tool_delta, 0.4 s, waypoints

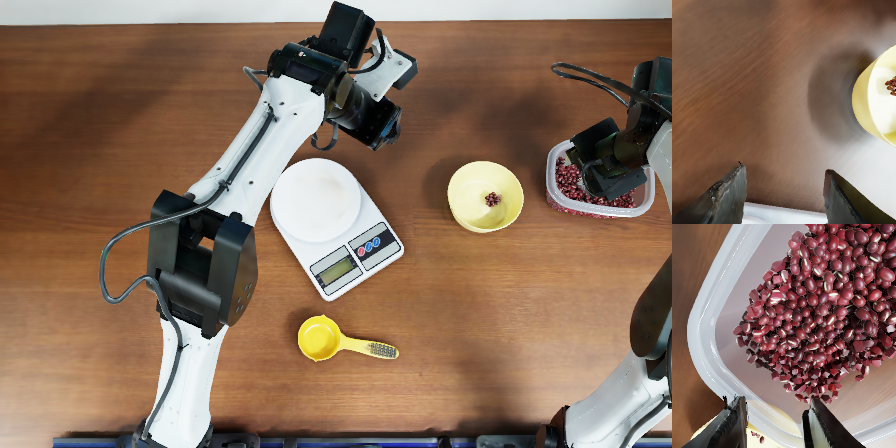R 357 811 382, -10 97 23, 46 25 -85, 25. L 63 768 434, 49 85 18, 70 -26 -66, 42. Camera 908, -1 94 34, 100 1 0

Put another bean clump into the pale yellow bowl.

R497514547491493504499 L500500500500500500501
